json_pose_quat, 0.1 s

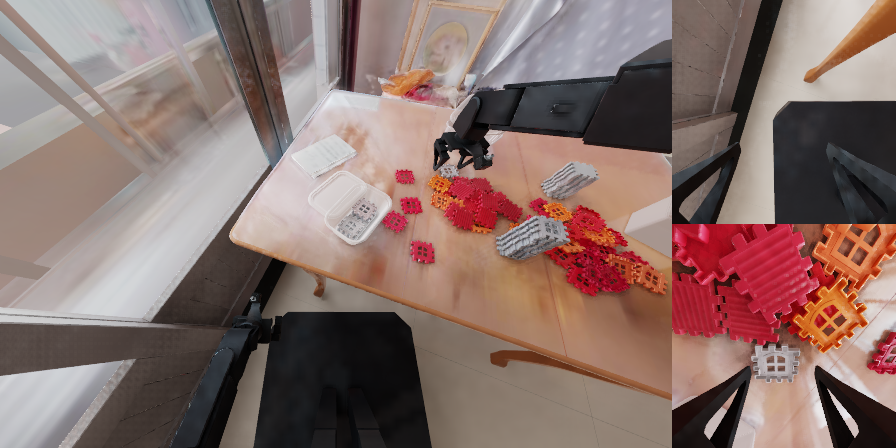R 657 -314 20, -1 0 -100, -9 100 0, 74. L 251 265 -295, 30 0 -95, -1 -100 0, 99. Base. Camera 219 24 422, 50 0 -86, 0 -100 0
{"right": {"position": [0.657, -0.314, 0.020], "rotation": [0.006, 0.047, -0.999, -0.001], "gripper": 0.074}, "left": {"position": [0.251, 0.265, -0.295], "rotation": [0.000, -0.989, 0.004, -0.151], "gripper": 0.099}, "base": [0.000, 0.000, 0.000]}

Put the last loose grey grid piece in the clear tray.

{"right": {"position": [0.657, -0.316, 0.021], "rotation": [0.004, 0.045, -0.999, -0.001], "gripper": 0.075}, "left": {"position": [0.251, 0.266, -0.295]}}
